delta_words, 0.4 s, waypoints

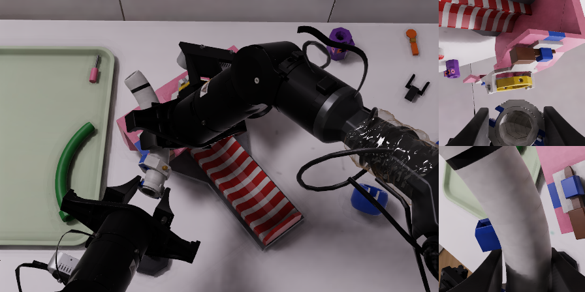R -87 668 323, -60 80 2, 77 58 25, 26. L -98 675 257, 20 56 80, -92 -17 35, 34. Camera 864, -1 90 43, 100 1 0

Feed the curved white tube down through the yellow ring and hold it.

R up 1 near 1 tipaway 0 close 8 L right 0 tipleft 1 close 10
